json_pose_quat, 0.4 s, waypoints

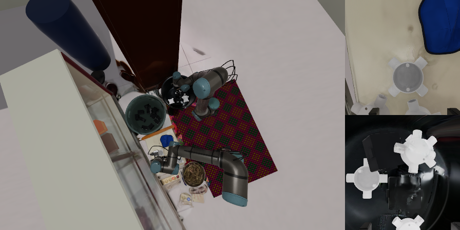R 249 -546 180, 1 13 -99, 1 99 13, 87. L 609 67 314, -1 -7 -100, -100 9 1, 76. Camera 450 -31 1459, -6 -21 -98, -95 30 -1
{"right": {"position": [0.249, -0.546, 0.180], "rotation": [0.006, 0.007, 0.998, 0.065], "gripper": 0.087}, "left": {"position": [0.609, 0.067, 0.314], "rotation": [0.026, 0.675, -0.737, 0.020], "gripper": 0.076}}

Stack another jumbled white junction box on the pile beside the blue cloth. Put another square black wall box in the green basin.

{"right": {"position": [0.249, -0.533, 0.081], "rotation": [0.016, 0.012, 1.000, 0.007]}, "left": {"position": [0.609, 0.032, 0.252], "rotation": [0.026, 0.683, -0.730, 0.008]}}
